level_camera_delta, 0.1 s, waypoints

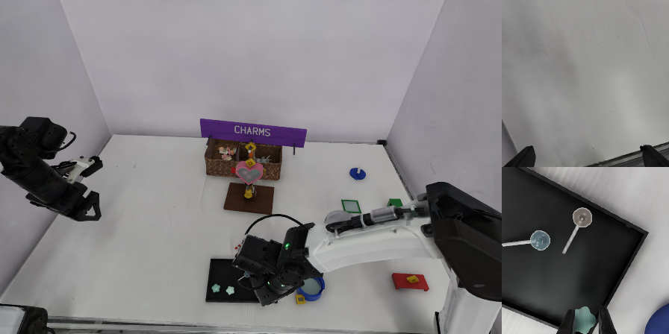R 60 661 312, -9 96 27, 90 -4 44, 16. L -379 512 417, 9 97 24, 94 0 -35, 83. Camera 691, 1 67 75, 100 -2 0

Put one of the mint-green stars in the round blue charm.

R492484505503501506495 L500500499500501501501
